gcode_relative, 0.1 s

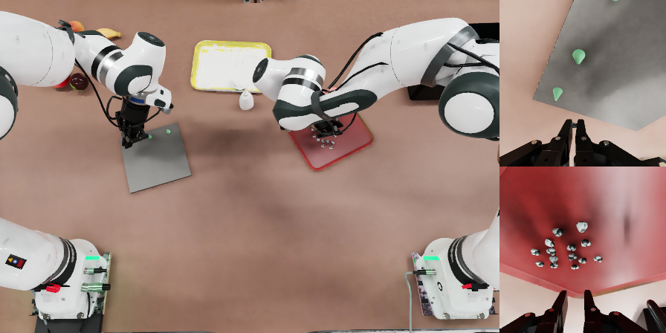R 402 -247 53, -11 -70 -70, 99 -16 0, 22. L 355 407 60, -41 40 -82, -69 -72 0, 9. Camera -93 15 1045, 35 1 -94, 0 -100 -1

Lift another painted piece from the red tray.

T1 G91 G1 X-0.2 Y-0.2 Z-4.3 A0.2 B0.5 C0.0 S22.1
T2 G91 G1 X0.0 Y0.0 Z-3.4 A0.0 B0.0 C0.0 S0.2
